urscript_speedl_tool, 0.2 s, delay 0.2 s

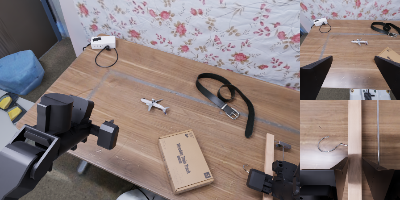R 426 729 147, 13 93 35, 93 1 -36, 23. L -145 493 280, 28 63 73, 93 0 -36, 86. Camera 783, 1 82 57, 100 -1 0

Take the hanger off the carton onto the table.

speedl(in_tool([-0.025, 0.000, 0.060, 0.00, 0.00, 0.00]), a=5) # right
rq_move(255) # right
speedl(in_tool([0.000, 0.000, 0.000, 0.00, 0.00, 0.00]), a=5) # left
rq_move(0) # left
